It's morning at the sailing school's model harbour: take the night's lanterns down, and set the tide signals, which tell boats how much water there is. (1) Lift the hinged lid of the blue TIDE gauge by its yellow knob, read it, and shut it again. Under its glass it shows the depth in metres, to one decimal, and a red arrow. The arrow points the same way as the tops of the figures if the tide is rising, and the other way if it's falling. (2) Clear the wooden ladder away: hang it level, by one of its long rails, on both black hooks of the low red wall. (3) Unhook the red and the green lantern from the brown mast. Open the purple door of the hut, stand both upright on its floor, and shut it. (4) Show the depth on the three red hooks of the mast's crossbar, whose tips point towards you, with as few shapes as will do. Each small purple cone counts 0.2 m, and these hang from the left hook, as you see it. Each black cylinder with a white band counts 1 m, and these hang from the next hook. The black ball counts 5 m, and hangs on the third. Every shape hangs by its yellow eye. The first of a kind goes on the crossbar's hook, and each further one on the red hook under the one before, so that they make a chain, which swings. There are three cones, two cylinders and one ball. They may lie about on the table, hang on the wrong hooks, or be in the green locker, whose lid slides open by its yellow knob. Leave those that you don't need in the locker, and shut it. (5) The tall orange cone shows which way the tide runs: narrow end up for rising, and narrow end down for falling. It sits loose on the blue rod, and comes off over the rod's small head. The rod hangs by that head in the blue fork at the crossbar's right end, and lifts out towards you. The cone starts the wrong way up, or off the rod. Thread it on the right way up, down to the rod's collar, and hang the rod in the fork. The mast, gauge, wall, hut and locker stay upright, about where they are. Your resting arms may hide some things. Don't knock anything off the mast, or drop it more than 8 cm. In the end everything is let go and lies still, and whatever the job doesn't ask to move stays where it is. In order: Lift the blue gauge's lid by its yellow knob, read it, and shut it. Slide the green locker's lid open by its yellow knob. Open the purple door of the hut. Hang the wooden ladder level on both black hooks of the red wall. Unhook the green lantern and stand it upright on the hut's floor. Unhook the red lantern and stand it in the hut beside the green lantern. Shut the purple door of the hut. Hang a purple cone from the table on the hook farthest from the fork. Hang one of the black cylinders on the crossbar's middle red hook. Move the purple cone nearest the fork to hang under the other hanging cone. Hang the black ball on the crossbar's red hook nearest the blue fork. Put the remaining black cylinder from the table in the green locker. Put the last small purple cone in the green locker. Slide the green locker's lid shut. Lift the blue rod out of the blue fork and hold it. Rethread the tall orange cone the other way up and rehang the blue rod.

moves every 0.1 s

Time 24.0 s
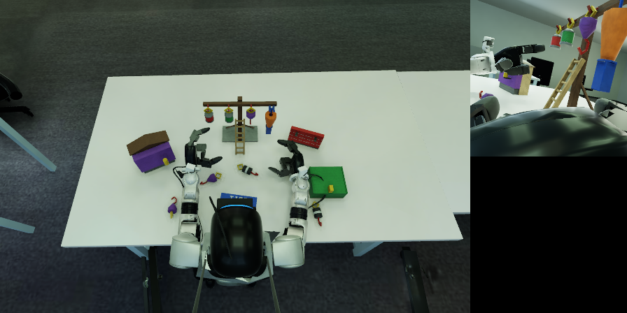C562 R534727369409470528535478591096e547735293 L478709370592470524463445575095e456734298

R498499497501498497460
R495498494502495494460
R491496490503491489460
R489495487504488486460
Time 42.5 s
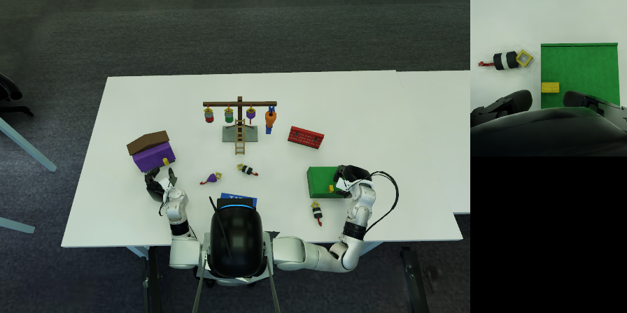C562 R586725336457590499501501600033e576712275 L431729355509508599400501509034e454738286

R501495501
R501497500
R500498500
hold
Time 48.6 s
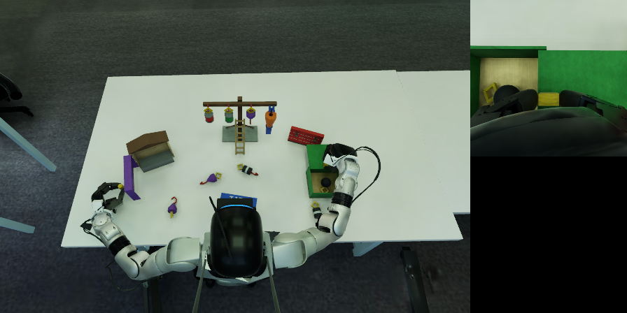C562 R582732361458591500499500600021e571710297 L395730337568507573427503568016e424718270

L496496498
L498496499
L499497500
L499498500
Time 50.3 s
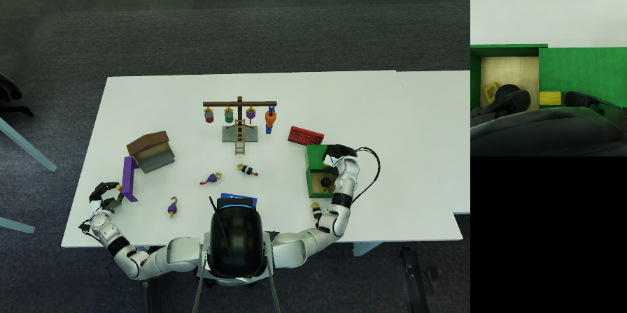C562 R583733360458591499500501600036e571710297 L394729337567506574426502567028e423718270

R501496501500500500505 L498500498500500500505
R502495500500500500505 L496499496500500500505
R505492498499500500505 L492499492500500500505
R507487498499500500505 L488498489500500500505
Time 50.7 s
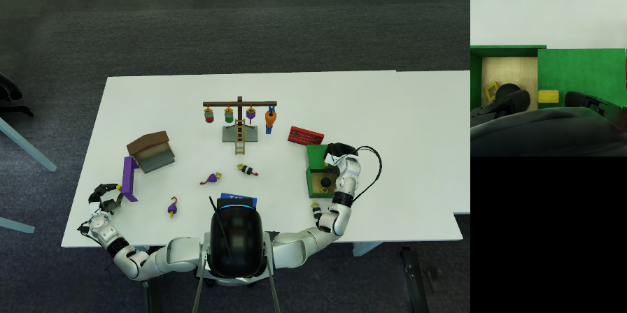C562 R583730361458591500500500600037e571709298 L393729335568506573427503568029e423717270

R509482499 L485496485
R511481498 L483496483
R503479501502498496517 L488497488
R494479504506495493517 L493498494
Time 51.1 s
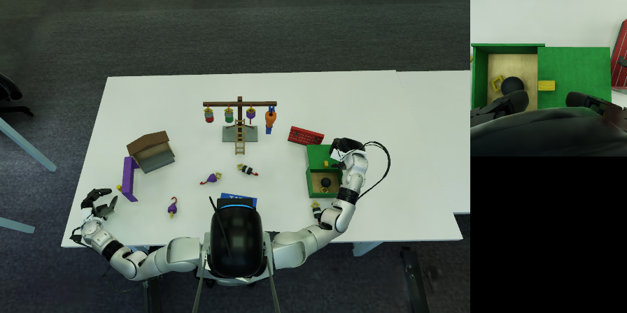C562 R585722361460592502499497600042e572705299 L388728330568505573426503568029e422715270

R485477508510491489514 L498499498
R482474510512490487510 L498498499
R479475511513489485507 L498498500
R478478511513489484506
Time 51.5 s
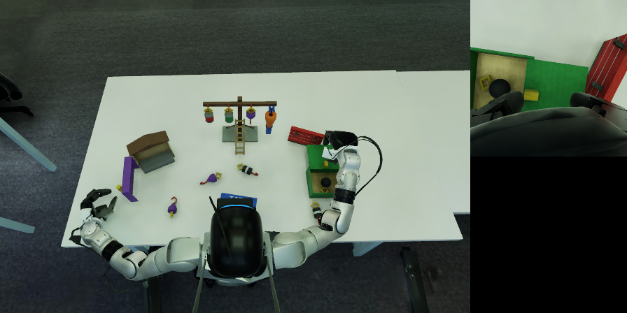C562 R578713365473595512484483597049e572705298 L388728330568505573426503568029e422715270

R475483511513488484505
R473487511512488484505
R470492510511487485505
R469494509511487485500
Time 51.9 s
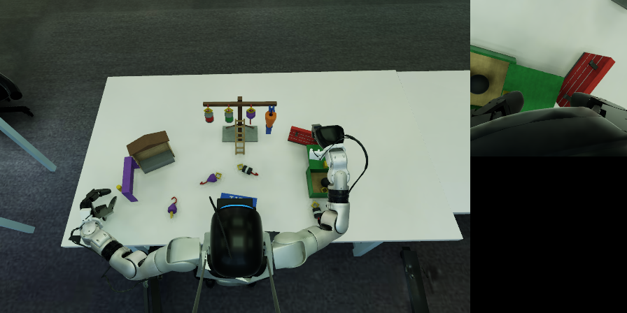C562 R568708369487596524466473590050e571706299 L388728330568506573426503568029e422715270

R466497509511486485500
R464498509510486484500
R462500508510485485500
R461501508510485485500
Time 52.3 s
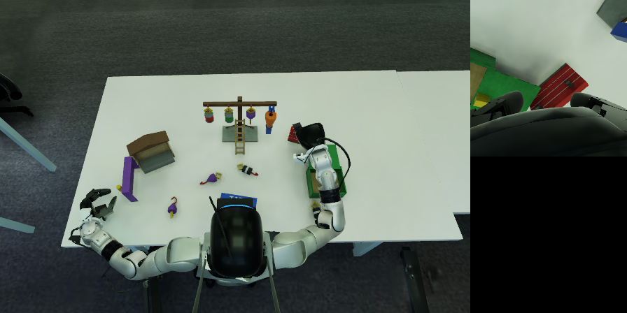C562 R555707371498593536445469578050e570708300 L388728330568506573426502568029e422715270

R474501505507490490500
R473501505507491491500
R468502505508490490500
R472502504507491491500
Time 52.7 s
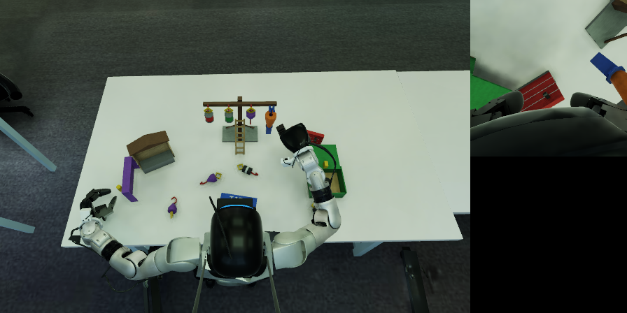C562 R544707373503590544432469567050e568710302 L388728330568506573426502568029e422715270

R472503504507491491500
R467504505507489491500
R469504504506490492500
R469504504507490491500
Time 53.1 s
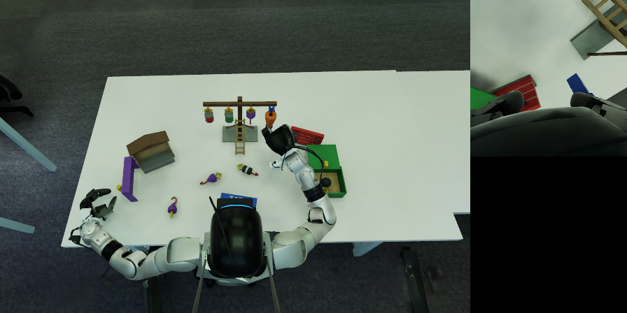C562 R533708374505585552422472555050e565711305 L388728330568506573426502568029e422715270

R465506504508489490500
R468505504508490491500
R468506504508489491500
R466507505509488490500
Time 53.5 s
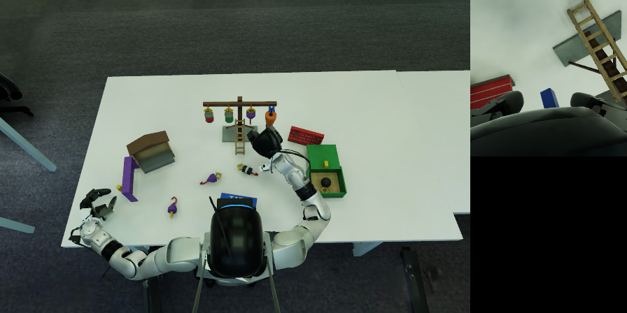C562 R521710374506579561412475541050e561712308 L388728330568506573426502568029e422715270

R472506505507490492500
R474509507508490491500
R472509508509489490500
R478507506508491492500
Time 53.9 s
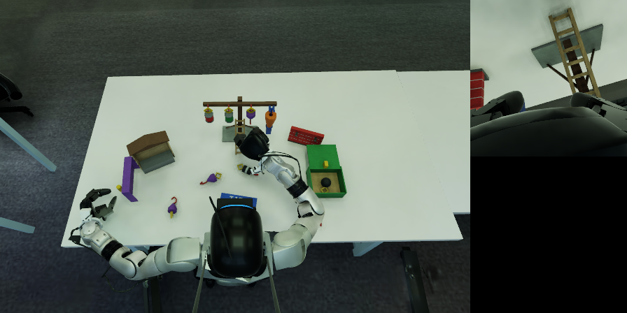C562 R511712376504572569405481526050e557713311 L388728330568506573426502568029e422715270

R482508507508492491500
R483509508508491491500
R483508509508491491500
R488508508507492492500
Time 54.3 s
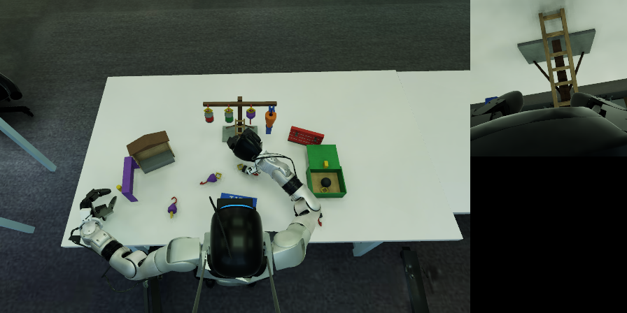C562 R505715378503565576402489514050e554712313 L388728330568506573426502568029e422715270

R490507507507493493500
R491506506506494494500
R492505506505495495500
R494502505504497496500
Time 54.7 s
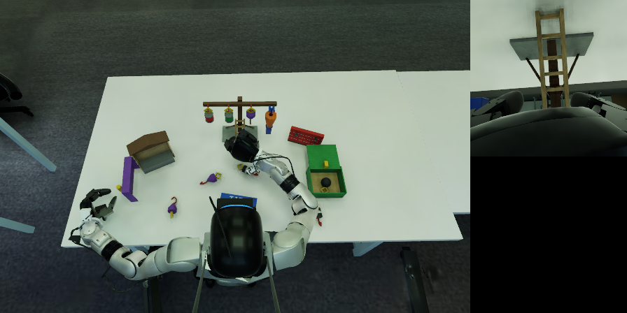C562 R503718380502561579400495507050e553712315 L388728330568506573426502568029e422715270

R495502505504497496500
R494502505505496496500
R494503506505496496500
R496502505504497497500
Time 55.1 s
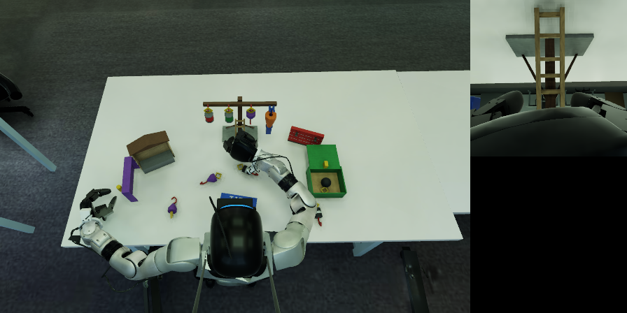C562 R502719381501557582400500502050e551711316 L388728330568506573426502568029e422715270

R497499503
R498497502
R498497501
R498497501
R498497501
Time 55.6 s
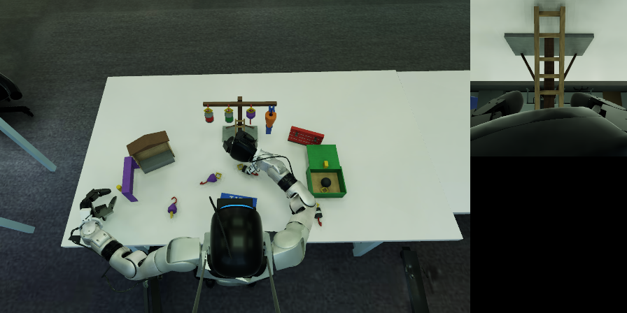C562 R501719381501556583400501500050e551711316 L388728330568506573426502568029e422715270

R499498501
hold
hold
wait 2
R499505507499500501507
